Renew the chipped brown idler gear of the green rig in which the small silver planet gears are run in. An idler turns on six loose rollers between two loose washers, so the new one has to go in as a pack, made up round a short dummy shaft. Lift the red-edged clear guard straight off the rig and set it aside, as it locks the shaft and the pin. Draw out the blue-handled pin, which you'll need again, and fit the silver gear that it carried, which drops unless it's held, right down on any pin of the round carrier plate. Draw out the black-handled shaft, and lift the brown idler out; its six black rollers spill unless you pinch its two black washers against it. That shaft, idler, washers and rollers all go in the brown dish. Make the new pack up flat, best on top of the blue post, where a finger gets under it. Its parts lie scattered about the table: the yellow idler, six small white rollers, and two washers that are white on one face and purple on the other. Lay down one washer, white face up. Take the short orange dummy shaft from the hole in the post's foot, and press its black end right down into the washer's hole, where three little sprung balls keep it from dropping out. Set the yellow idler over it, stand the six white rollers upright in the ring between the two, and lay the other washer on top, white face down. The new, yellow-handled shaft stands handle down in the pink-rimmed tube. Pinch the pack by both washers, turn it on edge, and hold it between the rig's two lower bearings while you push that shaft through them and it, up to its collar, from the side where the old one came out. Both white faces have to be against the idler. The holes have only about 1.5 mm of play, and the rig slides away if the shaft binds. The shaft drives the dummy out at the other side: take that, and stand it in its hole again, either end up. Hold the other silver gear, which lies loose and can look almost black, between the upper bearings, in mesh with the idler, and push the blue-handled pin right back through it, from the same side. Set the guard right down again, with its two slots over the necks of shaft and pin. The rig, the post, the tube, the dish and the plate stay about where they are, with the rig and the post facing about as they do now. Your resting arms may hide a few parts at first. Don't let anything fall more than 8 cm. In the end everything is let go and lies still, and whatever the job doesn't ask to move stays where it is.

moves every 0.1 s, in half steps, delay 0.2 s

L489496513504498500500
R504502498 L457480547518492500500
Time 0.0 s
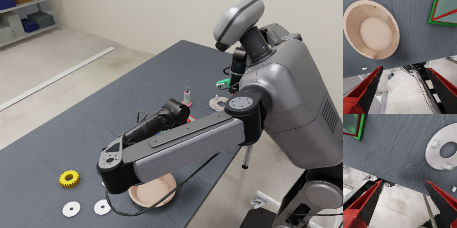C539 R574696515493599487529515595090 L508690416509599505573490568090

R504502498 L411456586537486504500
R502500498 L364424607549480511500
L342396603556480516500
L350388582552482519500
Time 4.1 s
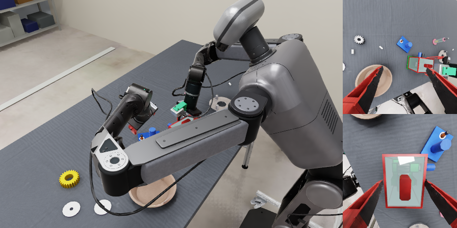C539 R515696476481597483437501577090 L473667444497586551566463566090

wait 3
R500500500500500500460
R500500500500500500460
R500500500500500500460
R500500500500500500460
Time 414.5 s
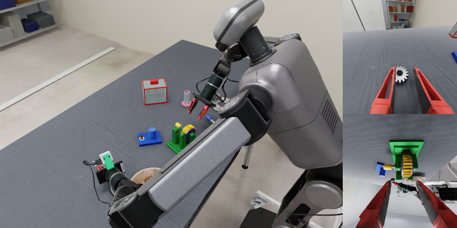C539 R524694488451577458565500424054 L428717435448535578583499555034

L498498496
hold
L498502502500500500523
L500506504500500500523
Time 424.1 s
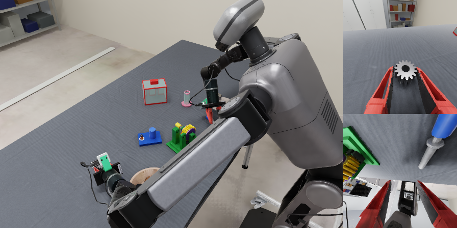C539 R552713503513586451582518554054 L426718436448535578583499556042

R471506569543498506500
R475500551531500505500
R481496528519498504500
R487494507506498503500
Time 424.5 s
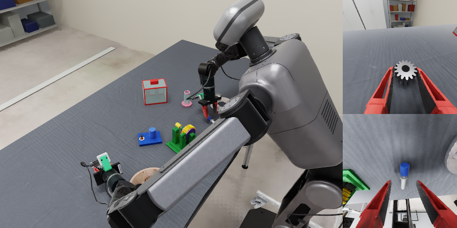C539 R549717518512597481582501557054 L426718436448535578583499556042

R490494497
R492496497
R492496497
R492496497
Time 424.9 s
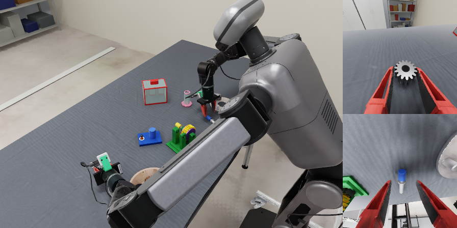C539 R548716520512598484582500557054 L426718436448535578583499556042

R494496497
R496498498
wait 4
R500518500
R500552500502502500500
R506566497
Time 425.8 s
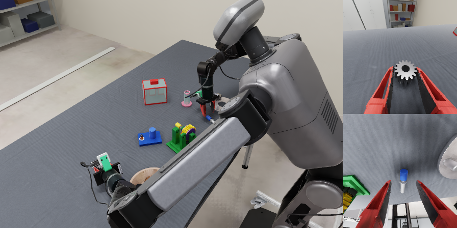C539 R546716520510598484582501558054 L426718436448535578583499556042

R513544493
R508514495
R502504500
hold
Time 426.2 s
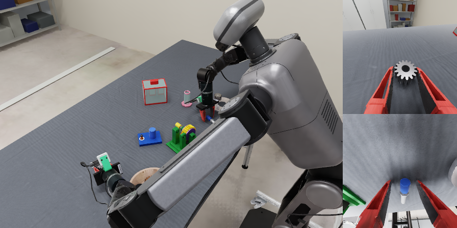C539 R547724519510598485582500557054 L426718436448535578583499556042

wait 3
R502500500500500500460
R502500500500500500460
R500500500500500500460
R500500500500502500479
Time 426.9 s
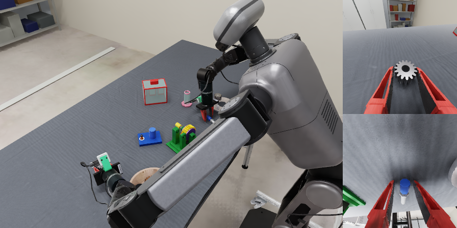C539 R547724520510598485582500557031 L426718436448535578583499556042

R500500500500502500482
R502500500500500500482
R500500500500500500482
R502488500
R502476502
R504468500
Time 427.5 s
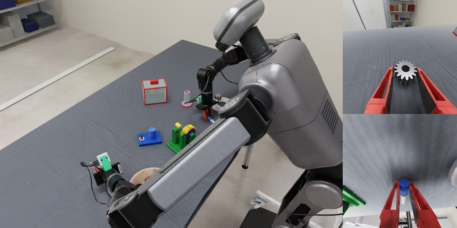C539 R547724520510598485582500557019 L426718436448535578583499556042

R505468506
R505480506
R503492506
R502496504
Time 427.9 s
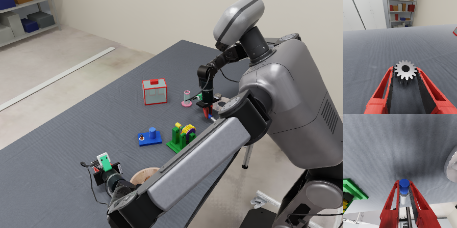C539 R547720519510598484582501557019 L426718436448535578583499556042

R504498502
R504498502
R502496504
R502498502
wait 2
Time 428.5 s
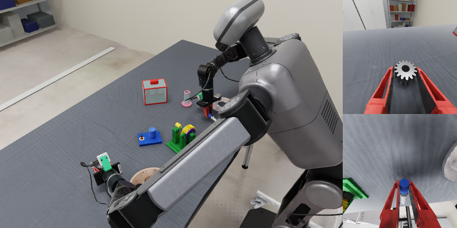C539 R547719519510598485582500557019 L426718436448535578583499556042

hold
L509496509498506504490
L536482536497520510490
L574466571494542519490
L611448599493562529490
L638434608494574543490
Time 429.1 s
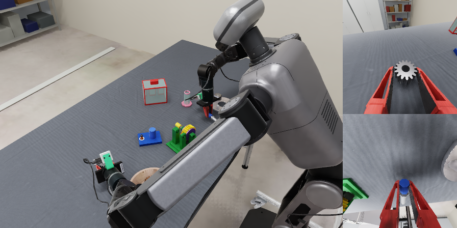C539 R548719519510598485582500557019 L431717440454535582588505547042

L660426602494584553490
L676426588495588563490
L674428568497588571490
L664438545500586576490
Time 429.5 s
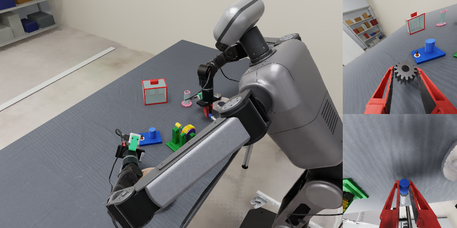C539 R548719519510598485582500557019 L459705458492532594592539495042

L643448525504578580490
L618458512506570578490
L593466504508560572490
L569472503508548559490
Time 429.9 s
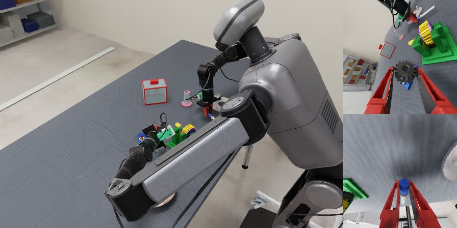C539 R548719519510598485582500557019 L491695464528542586532581450042

L549478503507534546490
L530484503505520528490
L519490504503510510490
L510496503
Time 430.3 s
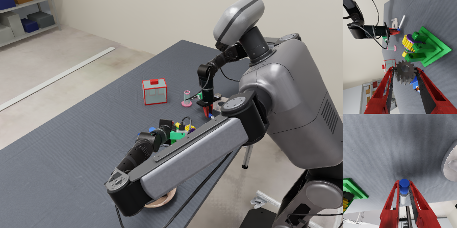C539 R548719519510598485582500557019 L500692464533549580492586450042

L508498503
L508498503
L508498503
L508498503
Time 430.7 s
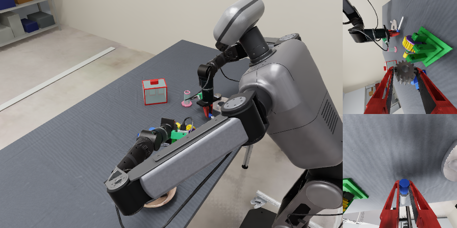C539 R548719519510598485582500557019 L500691464534550580488586451042

L508498501
L504498502
L502500500
hold
L511506507501508510490
